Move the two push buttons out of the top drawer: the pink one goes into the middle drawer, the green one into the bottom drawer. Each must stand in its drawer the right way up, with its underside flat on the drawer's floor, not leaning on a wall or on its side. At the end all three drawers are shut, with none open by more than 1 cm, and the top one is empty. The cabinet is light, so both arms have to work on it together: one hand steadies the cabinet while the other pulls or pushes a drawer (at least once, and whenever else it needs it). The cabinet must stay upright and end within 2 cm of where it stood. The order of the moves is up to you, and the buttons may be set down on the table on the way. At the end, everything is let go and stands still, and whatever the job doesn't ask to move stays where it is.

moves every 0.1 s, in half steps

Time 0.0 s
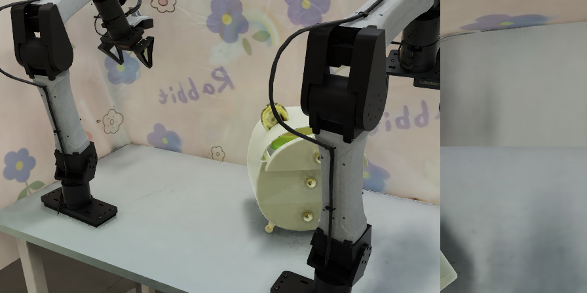C523 R592561448524588540586499450098 L442560542524588540586499449098

R479494519500490500479 L515502475506510501494
R458490538498480501479 L528506452513520501494
R446484552498474501468 L537506431520526501489
R451476556501476497477 L538498421524528500492
R458474548502482496489 L530498431521524503500
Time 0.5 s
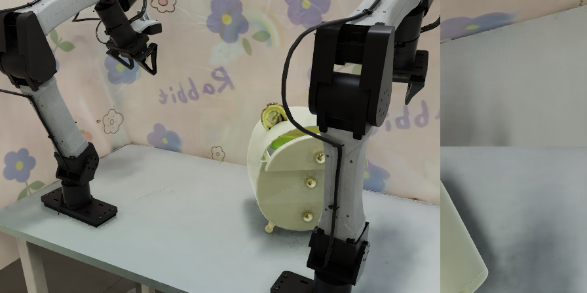C523 R582560456516590541593500464055 L449562531531585542576504435085

R458474545502482499477 L529504436519522504492
R457474547502482499477 L532510437521520503492
R460476547502484499490 L528508442518518502500
R454480546502484499482 L524504443520516501491
R450482544502482499482 L528506442523516501491
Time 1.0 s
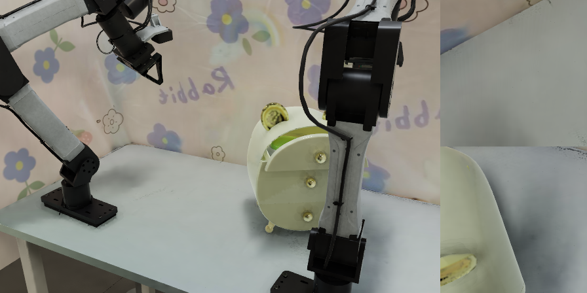C523 R573558464510590541598499478020 L457563516540580545560514421071

R452484540502484499491 L526508446520514501500
R452488536503486498492 L524504450522512500492
R449492535503486498492 L525504449523512499492
R453494530504488499500 L526502453522510497500
R453498530504490499500 L527502455522510497491
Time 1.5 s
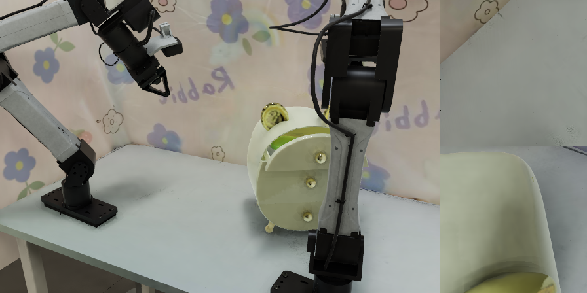C523 R562559470505591541600499491006 L465566500547576545542526413060

R450502529504492499500 L530500452524510496491
R452506526503492501500 L530502455524510496500
R451516524500494500500 L532504454524510496492
R449522521498494501500 L535504452524514496492
R450522519497494499500 L534502455521512495500
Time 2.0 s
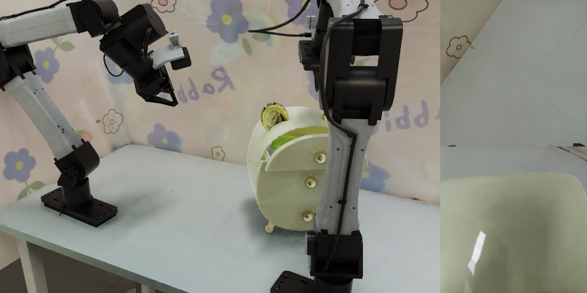C523 R551560474501590543600499499006 L473567487555570546525538411046

R452522518497494499493 L536500454523516494492
R450522519498494501493 L540502448525520495492
R461522517 L532502461522516497500
R478514510 L533504460525520497494
R491508508 L540502453528528498494
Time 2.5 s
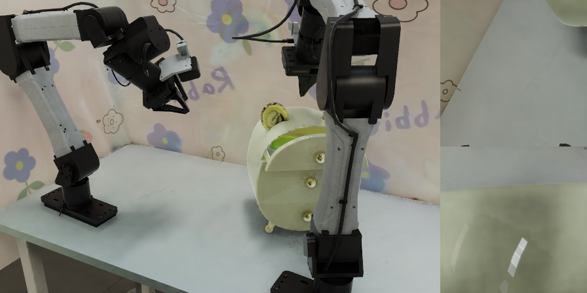C523 R543563476499591542600500504000 L481568475564563543513547413034

R496504508 L546504447533536502492
R496504508 L547506451537538504494
R496504508 L544506458541540506493
R496504508 L540506463542542508495
R496504505 L540508470542544508494
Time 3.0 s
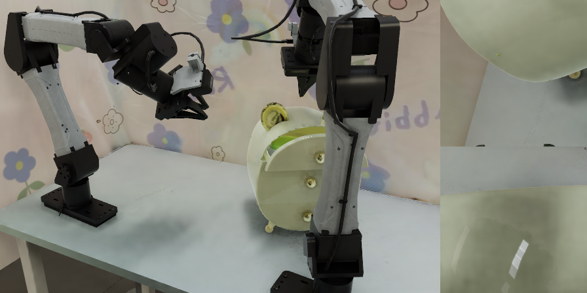C523 R543564477499591542600500503000 L492568464575555536493561421022

R498502504 L540508473542544508500
L538510471544546511495
L538514471542548512500
L540516473541548513494
L541516475541548513500
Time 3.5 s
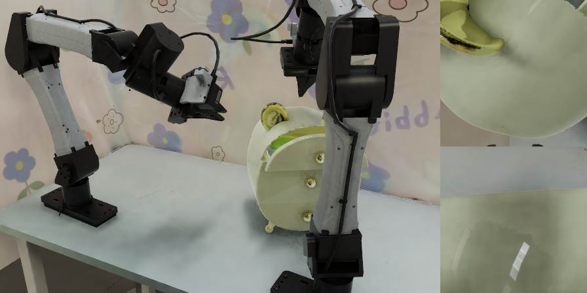C523 R543564477499591542600499503000 L501568458583549525473576441014

L541516472540548512495
L542518469538550510500
L542516469538550510500
L539516468536548510500
L527514476527536508500
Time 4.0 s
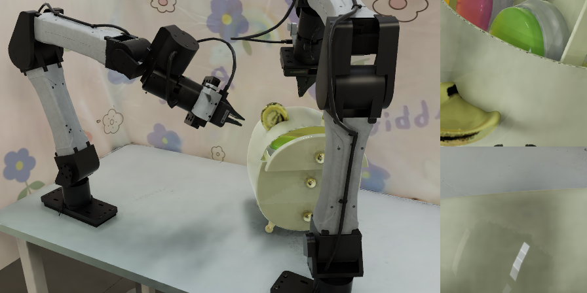C523 R543564477499591542600499503000 L510570453586549512456584468009

L525506476521532505500
L524498479518530502500
L526492482514528500500
L525486483513524498500
L520482484508518497500
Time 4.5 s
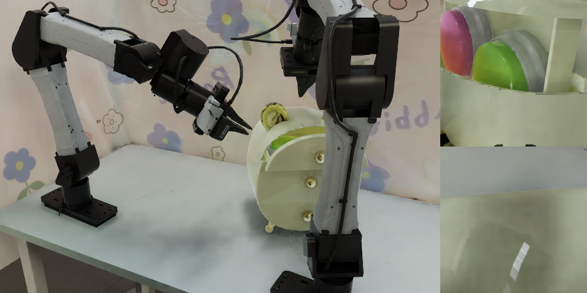C523 R543564477499591542600499503000 L513573450585552504449585486009

L520480484507518495491
L523480487507516495491
L523480487507518495500
L521480488505516497500
L516480491502512496500
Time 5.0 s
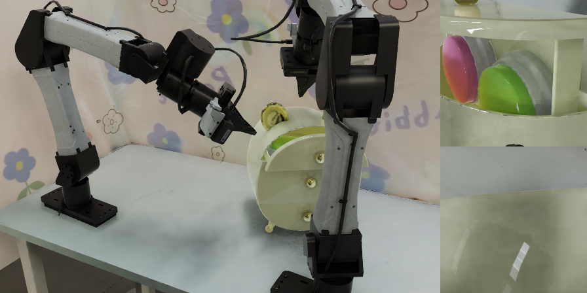C523 R543564477499591542600499503000 L516573449585553499447585495000

L513478494501508494500
L509480496499504496500
L509480496498502494500
L509480496497502495500
L508480497497502495500
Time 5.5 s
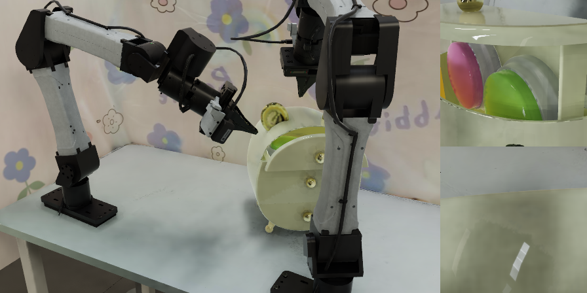C523 R543564477499591542600499503000 L516572448585552498448585496000

L508484497
L504490499
L503496501
hold
hold
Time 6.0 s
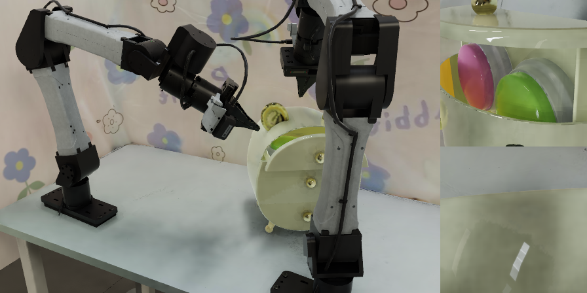C523 R543564477499591542600499503000 L517571448586551497449586496000

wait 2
R504518495 L522508497
R508536490500502500500 L544518494
R507526485 L537520494
R509510484 L533524495
R508500490507502500500 L533514495
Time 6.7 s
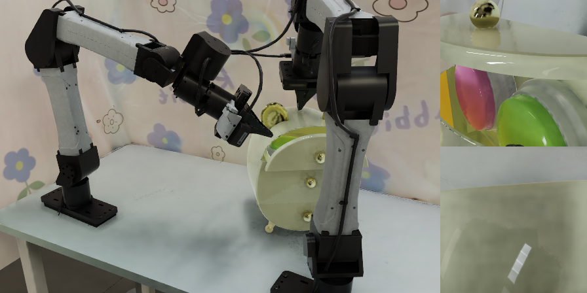C523 R543572477499592540600499503000 L525573447586551497449586495000

R508502490506502498500 L535512495
R506506491 L528518495
R509512492 L522516497
R509516492 L518512498
R509518492 L512508499
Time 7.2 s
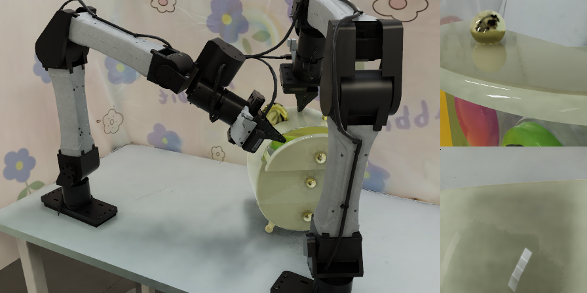C523 R543572477499590545600499503000 L530576446586551497449586495000

R509518492 L511508498
R509518492493502500500 L512508499
R509518492492502498500 L514510500
R507518493492502498500 L514512500
R507518493493502500500 L509510499
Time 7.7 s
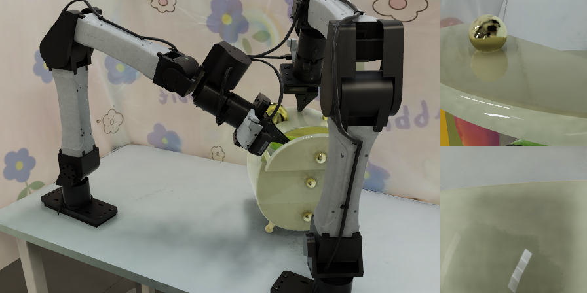C523 R543572477499589545600499503000 L533578446586551497449586495000

R509518492493502500500 L503506498
R507518493492502498500
R506518491492502498500
R507518493492502498500
R509518492492502498500
R509518492492502498500
R509518492492502498500
R507518493493502500500 L502504489
R509518492493502500500 L503502479
R509518492492502498500 L503504469
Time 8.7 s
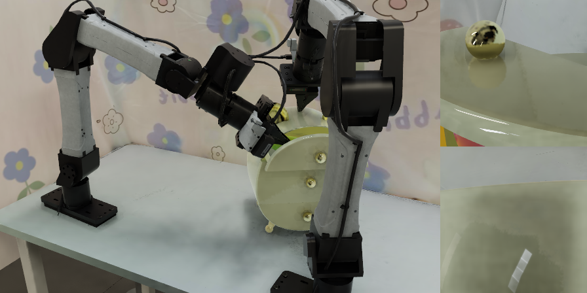C523 R543572477499589545600499503000 L534579445586551497449586496000

R507518493492502498500 L502502460
R507518493493502500500 L501502448
R509518492493502500500 L500502440
R507518493492502498500 L497504439
R506518491492502498500 L496504445
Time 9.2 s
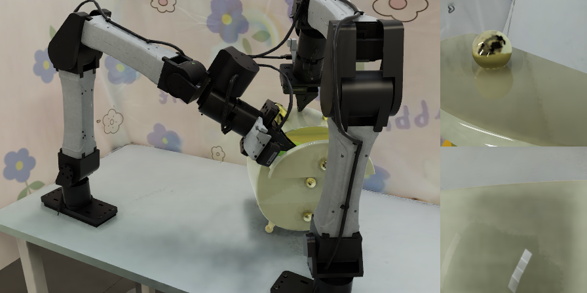C523 R543572477499589545600499503000 L536578436586551497449586497000

R507518493493502500500 L497504456
R509518492492502498500 L496504462
R507518493492502498500 L495504467
R507518493492502498500 L494506470
R509518492492502498500 L494506473
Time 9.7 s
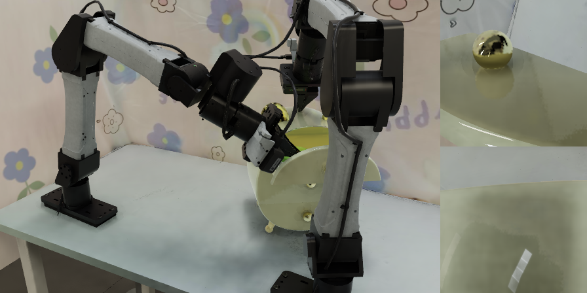C523 R543572477499589545600499503000 L536578430586550497449586497000

R509518492492502498500 L492506474
R509518492492502498500 L492506474
R507518493492502498500 L492506471
R507518493492502498500 L493506476
R507518493492502498500 L492506481
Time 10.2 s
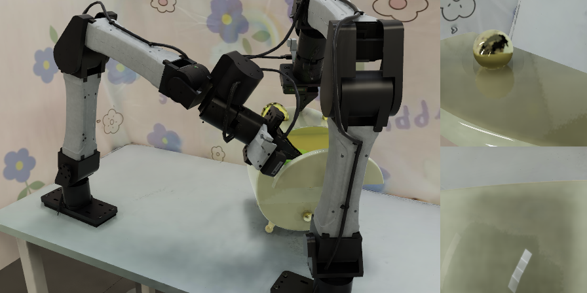C523 R543572477499589545600499503000 L537578428586550497450586496000

R509518492492502498500 L493506486
R509518492492502498500 L491506487
R509518492492502498500 L491506487
R507518493492502498500 L491506487
R509518492492502498500 L492506488
R509518492492502498500 L494506492
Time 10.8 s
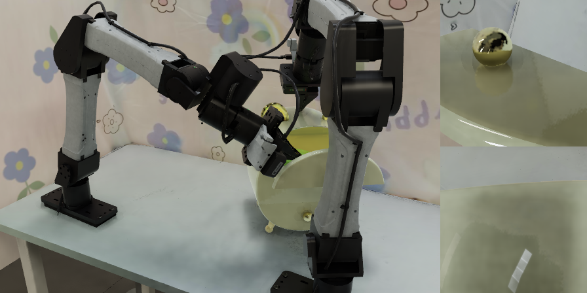C523 R543572477499589545600499503000 L536578427586550499450586495000

R507518493492502498500 L496506491
R507518493493502500500 L497506492
R509518492492502498500 L497506492
R509518492492502498500 L497506492
R509518492492502498500 L497506492
R509518492492502498500 L497506492
R507518493492502498500 L497506492
R509518492493502500500 L497506492
R509518492492502498500 L497504492
R507518493492502498500 L498506494
R507518493493502500500 L498504494
R509518492493502500500 L498504494
R509518492492502498500 L498504494
R506518491492502498500 L498504494
R507518493493502500500 L498504494
R507518493492502498500 L498504494
R509490492492506498514 L479494497
R509462492490508500507 L461484503
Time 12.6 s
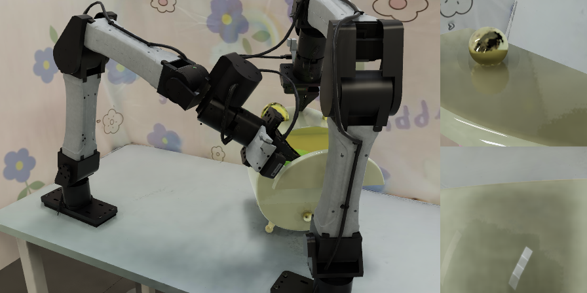C523 R543572476499591542600499503006 L535579426586552498448585496000

R514446474491520501518 L436484495503496501500
R517438462498532501513 L421474498505486497500
R516444467504530502508 L443462512503480491500
R519454460507530503524 L449464518503474486500
R522460446507532503524 L448470533509462484500
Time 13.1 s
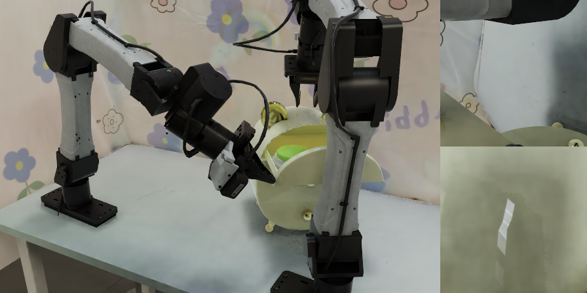C523 R545567469504594534599500489038 L520583415582558495443582502000

R525462434507534503511 L442470540511456485500
R534472426508534502527 L442464535512454482500
R540488420506532501527 L446458537510452479500
R543498417500532500512 L457452532506452474500
R541504421500528500519 L464450522504452471500
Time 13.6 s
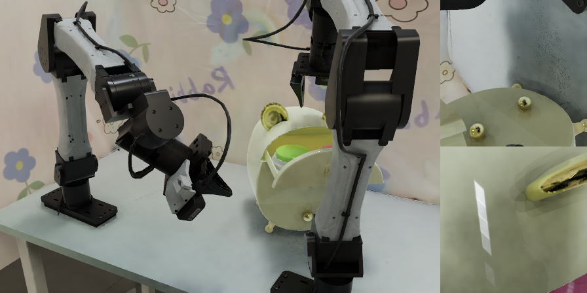C523 R550564454509593535596501472075 L501586410579560512439579506000

R537510431500524500519 L473458521504454471500
R535512437498522501509 L482458520501458470500
R529510446498518501500 L492454520497462468500
R521506459498514501500 L505450521495468467500
R513508467498510501500 L510450522495472467500
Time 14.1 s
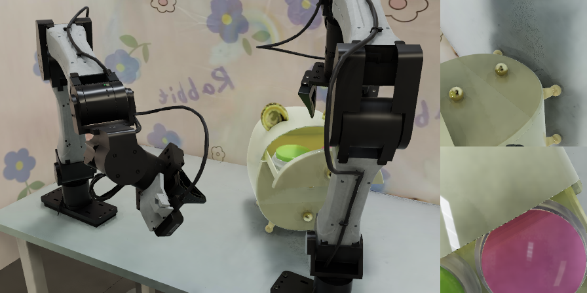C523 R555567445512594532592501462088 L491587407577558526439579503000

R511508470497506502500 L513454523497476471500
R511508473497506502500 L514456520498478472500
R507508476 L515456519499480474500
R505508475498504501500 L517456518499482474500
R505506475 L517458518499484474500
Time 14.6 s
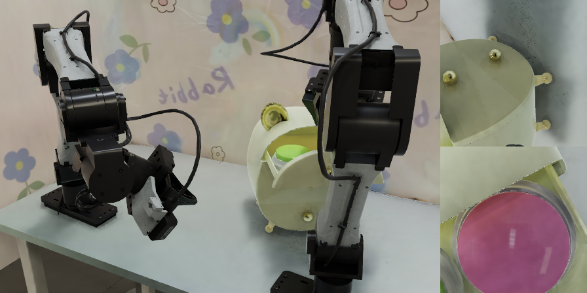C523 R557570442513595529591500459088 L488587406576557531441580500000

R506506477498504501500 L516458516500484476500
R506502481 L521458517500486476500
R504500488 L528458517499488474500
R502498489 L532456522499490474500
R502498489 L530456523500492476500
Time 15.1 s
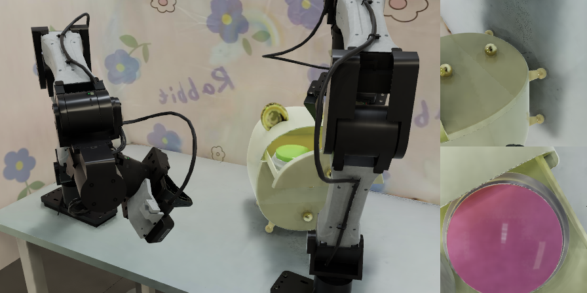C523 R558571440514595529591500458088 L486587406576556533441581497000

R502498489 L530456523503492476500
R502498489 L531456525504492478500
R500498490 L529458521503492479500
R498498494 L522464519503494483500
L519474516503496486500
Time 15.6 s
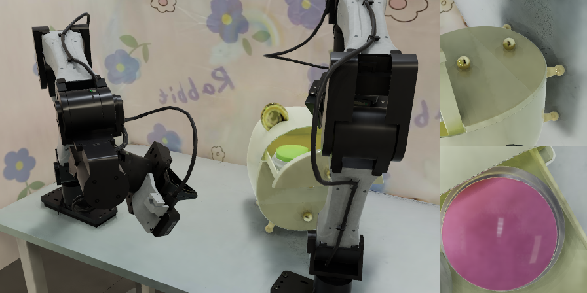C523 R558570439513595529591500458088 L488584407579551535447585497000

L512480511502498492500
L505486507
L501492504
L499494503
L499494503
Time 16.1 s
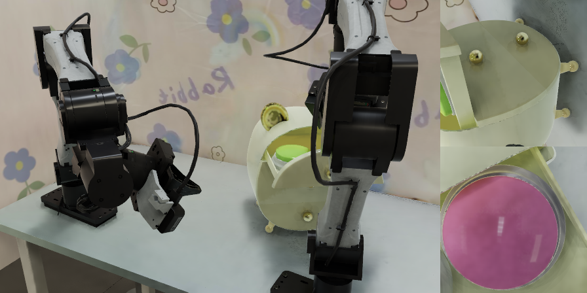C523 R558570439513595529591500458088 L489583408580548536450586498000

L498496501
hold
hold
hold
hold
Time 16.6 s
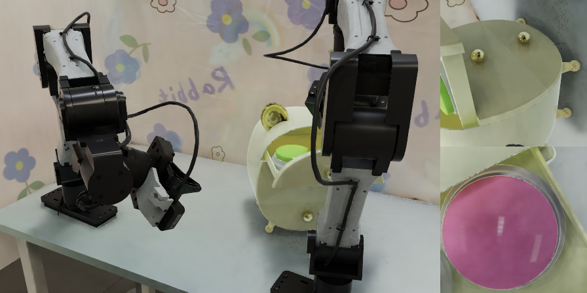C523 R558570439513595529591500458088 L489582408580548536450586497000

R500510507500490500500
R503522515500478500500
R504534524499464498500
R503538529501454497500
R500538529499454498496
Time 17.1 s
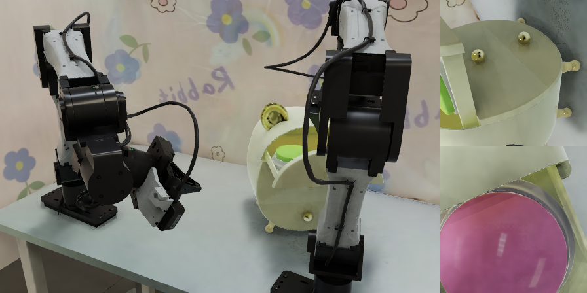C523 R559576442509595530596500472088 L489582408580548536450586498000

R499536527499456498500
R497536521499468498500
R497536514500478500500
R497534507500488500500
R499530506503494501500
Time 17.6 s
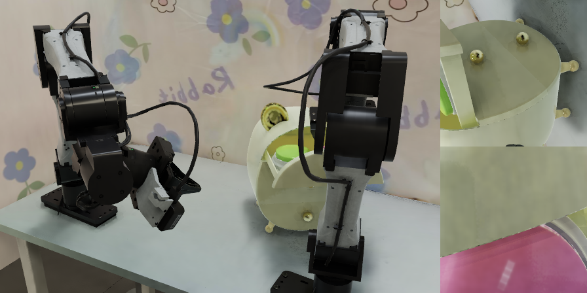C523 R558584444505596529599499487085 L489582408580548536449586497000

R499516506
R501506504
R502500506
R500498507
R500498507
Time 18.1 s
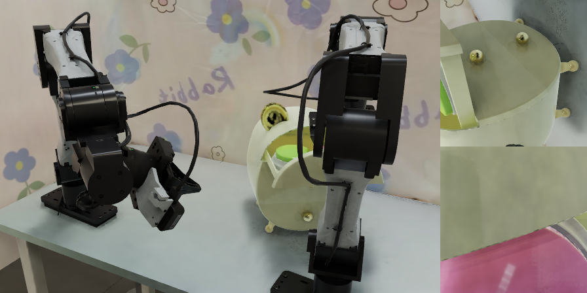C523 R558586444505596529599499488085 L489582408580548536449586497000

R500498507
R501498504
hold
hold
hold
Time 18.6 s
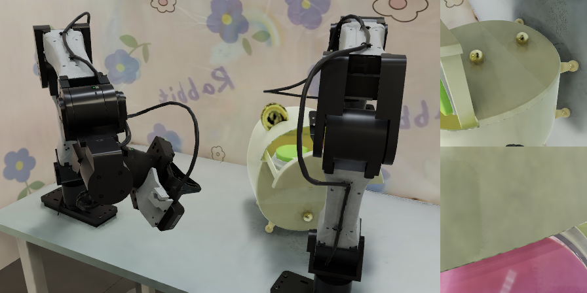C523 R558586445504595530599499488085 L489582408580548536449586497000

R500500500500500500494
R500500500500500500494
R500500500500500500488
R500500500500500500488
R502500499499500498488
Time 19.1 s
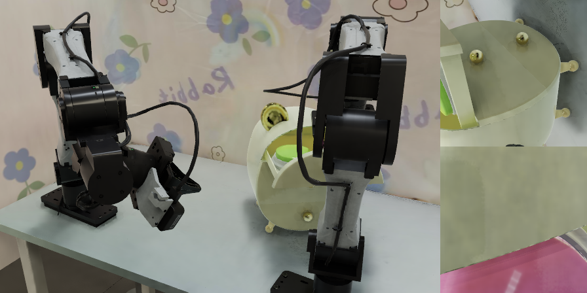C523 R558585445504595531599500488075 L489582408580548536449586497000

R502500499499500498494
R502500499499500498494
R503492486499500498494
R501482473499500498504
R500456471
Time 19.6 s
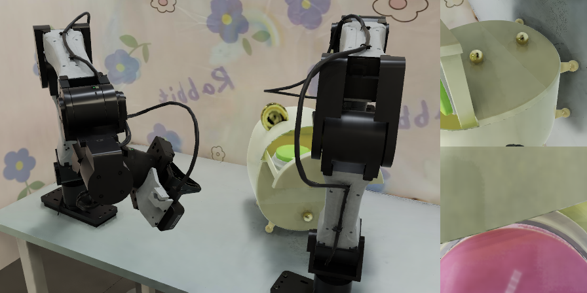C523 R558585442503596529599500488072 L489582408580548536449586497000

R501432480
R504416499508500497504
R505418504508500497500
R505446507505500497500
R505468507
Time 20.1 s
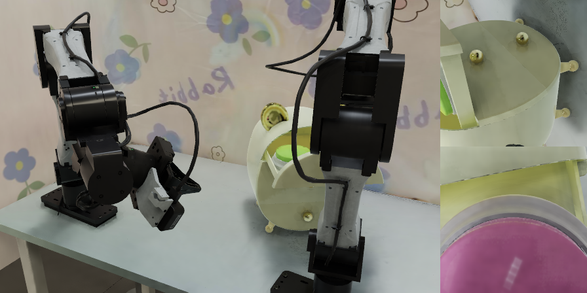C523 R558573440504595530599499488069 L489582408580548536449586497000

R502484503
R502484503
R502484503
R502484503
R501488502
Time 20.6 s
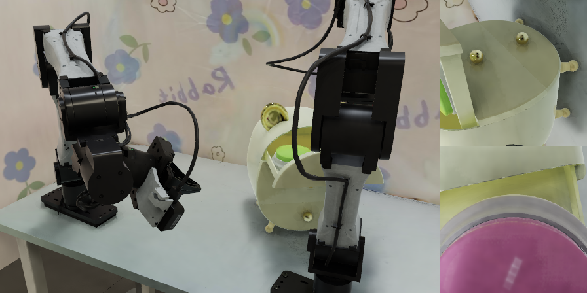C523 R558572440504595530599499488069 L489582408580548536449586497000

R501494502
hold
hold
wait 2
R471490496506500501500
R443482491511500502500
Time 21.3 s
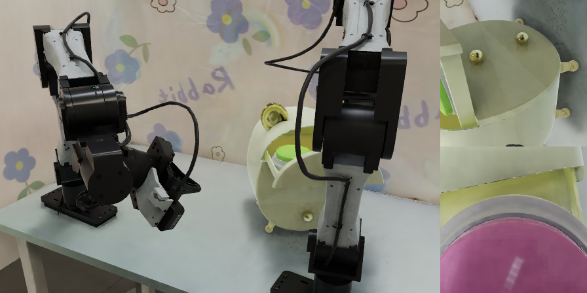C523 R556571440505595531600498490069 L489582408580548536449586497000

R446480488512502504500
R442476486515508504500
R436478491512508504500
R424476491513508505500
R454482493511514505500
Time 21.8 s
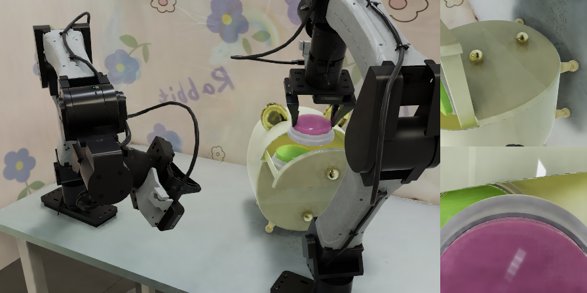C523 R541567438500592539600501498069 L489582408580548536449586497000

R456484499508516504500
R446484506507510503500
R427480511508504504500
R452488511504510502500
R451492514502508503500
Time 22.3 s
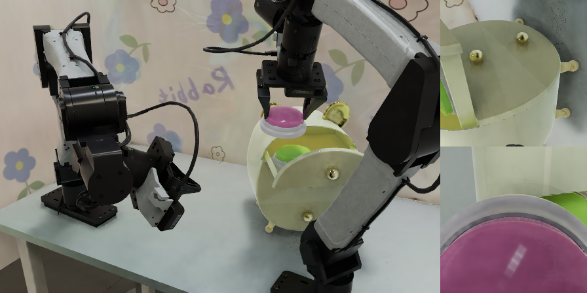C523 R528563439497591542600503500069 L489582408580548536449586497000

R444488517502504503500
R426486519503498505500
R448492516
R449506518501500502500
R440512522502498503500
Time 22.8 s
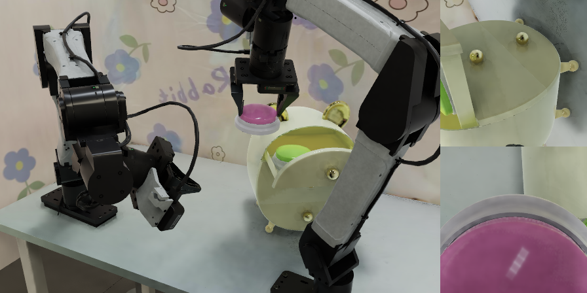C523 R516563442494591540600504505069 L489582408580548536449586497000

R423518526502494503500
R432540525500494500500
R445556523500496500500
R458576517497498495500
R477566506493500493500
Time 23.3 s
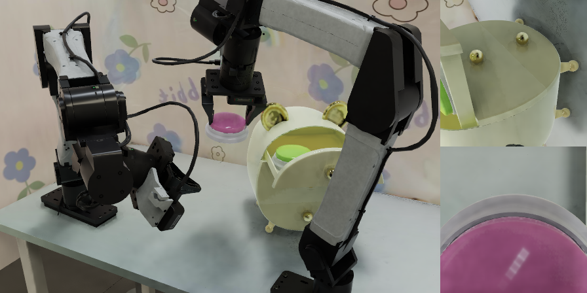C523 R503571448490591540599506510069 L489582408580548536449586497000

R482572505493500493500
R481578508495500493500
R478592507493498493500
R487572502493498493500
R487574502493498493500
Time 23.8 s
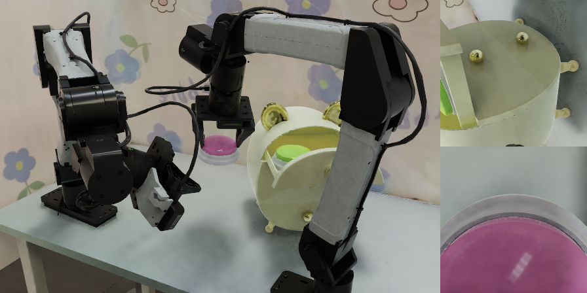C523 R499583451492592539599504511069 L489582408580548536449586497000

R481580504494496495500
R478598503492496491500
R488580496492496491500
R488578496492496491500
R481580501494496495500
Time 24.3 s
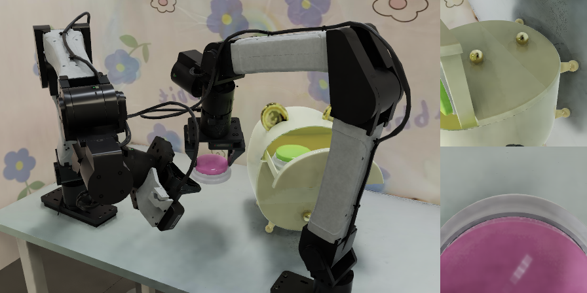C523 R494596454493592538599503511069 L489582408580548536449586497000

R478598503490494492500
R490580492489494491500
R489578491490494492500
R483580497494494495500
R482594498492494491500
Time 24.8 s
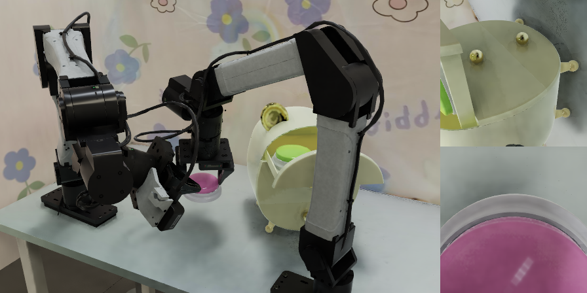C523 R489609458494593535599502513069 L489582408580548536449586497000

R492580488489494491500
R494570487492496491500
R492560488495496496500
R494564487494496495500
R503562483493496493500
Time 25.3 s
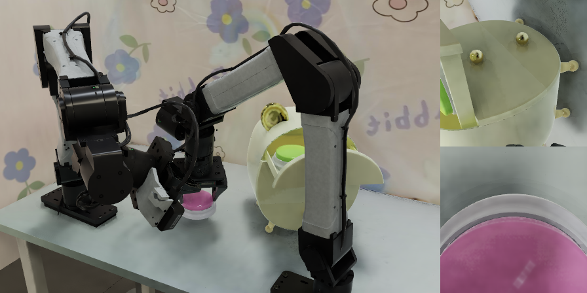C523 R487620459495594533599500514069 L489582408580548536449586497000

R505554482494496495500
R506546481495496496500
R505538479495496496500
R508536480494498495500
R506538481494498495500
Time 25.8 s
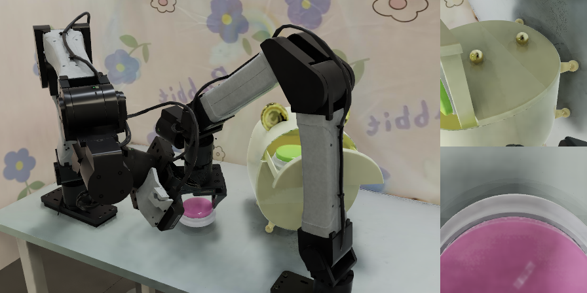C523 R486624459496594533599500514069 L489582408580548536449586497000

R506540481495498496500
R508542480495498496500
R510536479495498496500
R508530480494498495500
R508526480495498496500
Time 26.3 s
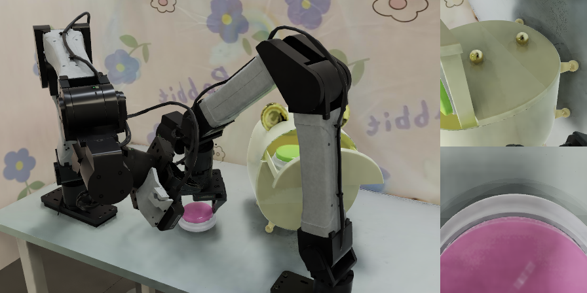C523 R487627459496594533599500514069 L489582408580548536449586497000

R506524481495498496500
R506522481495498496500
R506522481495498496500
R506518484
R502512489
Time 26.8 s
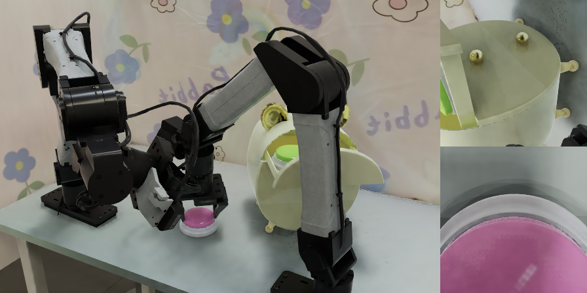C523 R487629458497595531599498515069 L489582408580548536449586497000

R499504496
R501504494
R501504494
R501504494
R501504494500500500519
R501504494500500500519
R500500500500500500510
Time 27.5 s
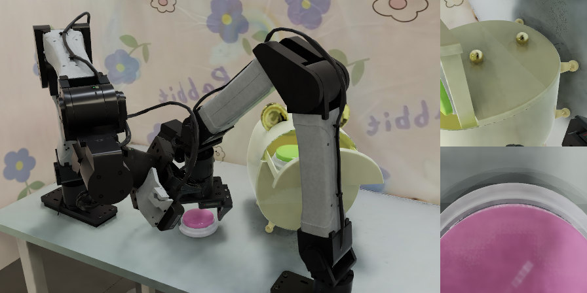C523 R487630456497595530599498516087 L489582408580548536449586497000

R499496506
R500494507
R499496506
R499496506
R499496506
R499464506
R499434506
R504392502
R505360504510500510500
